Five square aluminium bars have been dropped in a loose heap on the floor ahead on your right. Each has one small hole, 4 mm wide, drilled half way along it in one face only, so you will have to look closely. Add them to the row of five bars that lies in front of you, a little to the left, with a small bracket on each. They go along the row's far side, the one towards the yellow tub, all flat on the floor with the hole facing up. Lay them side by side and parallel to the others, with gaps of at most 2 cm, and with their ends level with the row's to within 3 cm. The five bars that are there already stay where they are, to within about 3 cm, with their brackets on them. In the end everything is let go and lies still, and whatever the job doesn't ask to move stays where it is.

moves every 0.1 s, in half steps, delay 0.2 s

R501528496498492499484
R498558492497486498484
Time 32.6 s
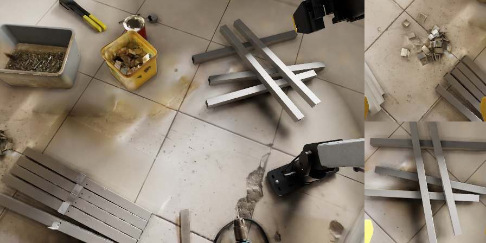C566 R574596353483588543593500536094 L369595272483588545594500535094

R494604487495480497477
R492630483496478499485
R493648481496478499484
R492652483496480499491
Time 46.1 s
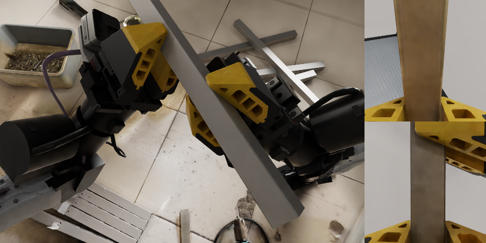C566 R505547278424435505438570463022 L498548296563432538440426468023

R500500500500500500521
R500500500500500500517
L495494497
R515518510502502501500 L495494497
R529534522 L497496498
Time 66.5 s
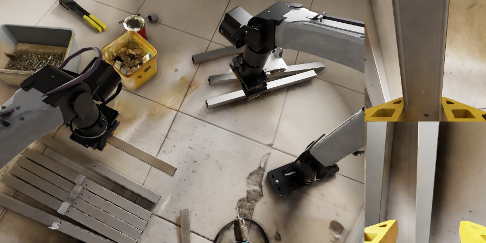C566 R548650344513599505536500407050 L454650300502600500545499589022

R512496515503508492500 L484502506
R512496515503506492500 L485504504
R513498513503506492500 L483506503498496503490
R513498513503506492500 L484506502498496503490
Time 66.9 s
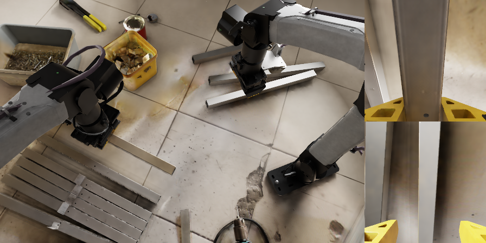C566 R548650345513599504535499406050 L454650301501600500545499589022

R511498512503506492500 L486506503
R508498510502504494500 L491504499
R504500505 L497504498
L498502496
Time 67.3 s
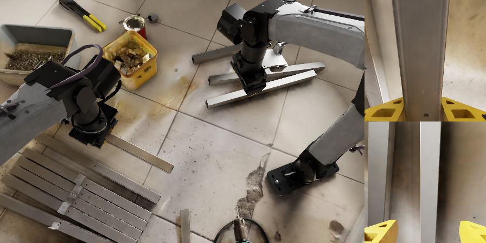C566 R549650346516599504532499405050 L453650302500600500544500590022

L498502496
L498502496
L498502496
L499502497
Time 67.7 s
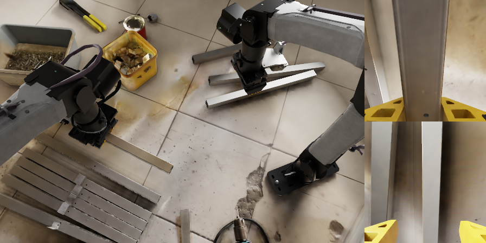C566 R550650346517598505532499405050 L452650302500600500544500590022

hold
L499502497
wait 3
R501516496 L497514491
R503534492 L492524483502500501490
R505560489 L490546476
R507578486497502498500 L491550477507500497490
R506580487 L495546482507500497490
R508574488 L498540492507500497490
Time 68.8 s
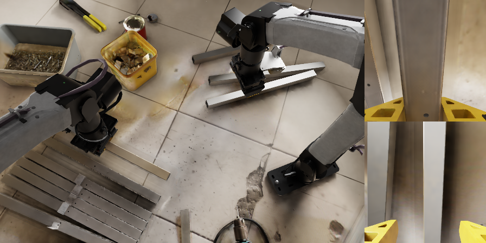C566 R550655347516599506532500405050 L450660298498600496544505590022

R508558488 L503522502508500496490
R508546488 L506514506508500496490
R508530488498502499491 L501506498507500497490
R507520490498502499491 L496504488
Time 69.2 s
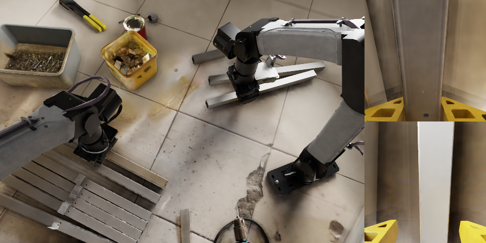C566 R550666346517598505531499405050 L449668296498600497544503590022

R507514490498500499494 L494504484
R506512492 L496504485
R506512492 L499504490
R507512490 L500504493
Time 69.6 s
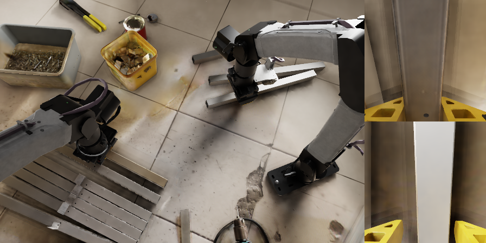C566 R550667346517598505531499405041 L449668296499600500544500590022

R506508492 L500504493
R502504494 L500504493
L499504494
L498504496
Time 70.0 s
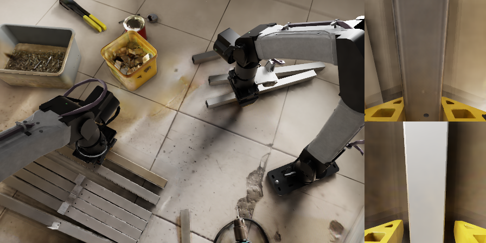C566 R551668345518598504531498405041 L449668296500600500544500590022

L499504497
L499504497
L499504497
L498504499
L498504499
L498504499
L499504497
L499504497
L499504497
R499500502500500500460 L498504499497498501514
R499500502500500500460 L498504499497498501510
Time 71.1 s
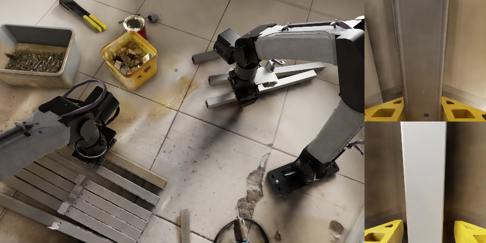C566 R551668345518598504531498405041 L448668295500600500544500590022

R500500500500502500479 L498504499497500501508
R500500500500500500479
R496470507503500502479 L506476506501500498500
R491440511506500506490 L508454510
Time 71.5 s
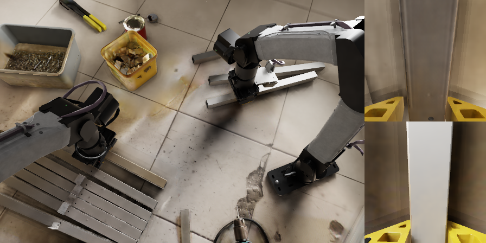C566 R551668345518598504530498405022 L448669295499600500543501590033

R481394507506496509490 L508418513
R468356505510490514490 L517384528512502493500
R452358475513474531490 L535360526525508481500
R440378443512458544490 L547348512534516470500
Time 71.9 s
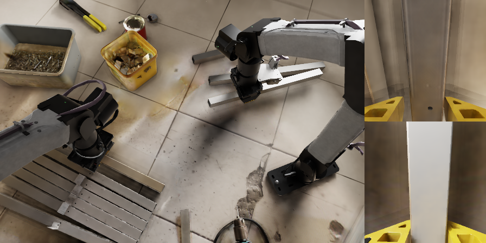C566 R551657344519598502531496405022 L446664291495600492543510590032

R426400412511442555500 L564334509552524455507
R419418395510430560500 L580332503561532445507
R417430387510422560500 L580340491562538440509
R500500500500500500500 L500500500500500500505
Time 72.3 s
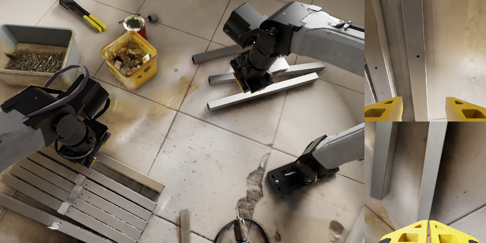C566 R541639334491598515551518416000 L452644293511598515548482586038

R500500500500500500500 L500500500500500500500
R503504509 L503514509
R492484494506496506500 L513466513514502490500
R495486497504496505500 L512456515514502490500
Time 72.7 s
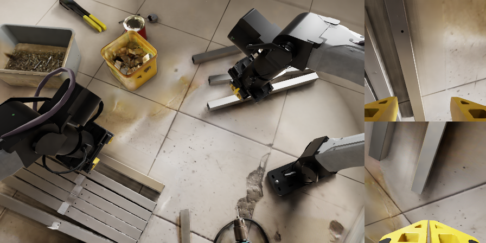C566 R539638330483597515557522421000 L454644291516597516551478583043

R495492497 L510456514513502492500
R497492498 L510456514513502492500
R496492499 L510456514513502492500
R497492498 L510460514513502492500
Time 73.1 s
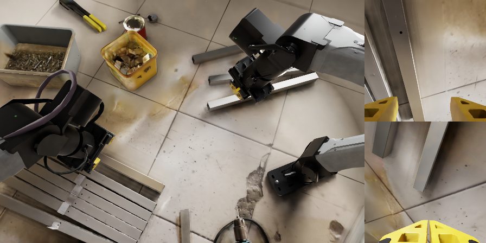C566 R538637330482597516557523421000 L454644291516597517550477583043

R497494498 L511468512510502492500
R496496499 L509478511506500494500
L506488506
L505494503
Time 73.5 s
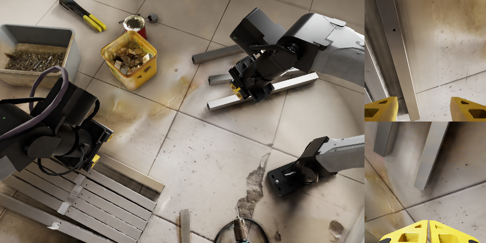C566 R538636330481597516557524421000 L455639292519596522550472582043

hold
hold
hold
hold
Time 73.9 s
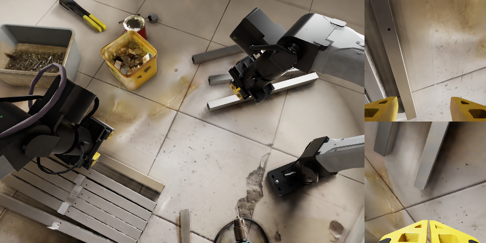C566 R538636330481597517557524422000 L455638293520595523550470582043

hold
R508500513499508497514
R518502524498516492508
R536524543493528478523
R554548560487540465517
R566562566485546458528
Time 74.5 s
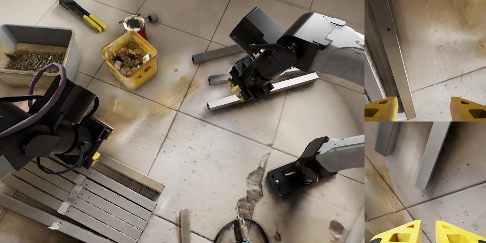C566 R538636331482597516556524421013 L455638293520595523550470582043

R569562566486548457519
R557542555493540464515
R546528543497532472507
R533510527501522481500
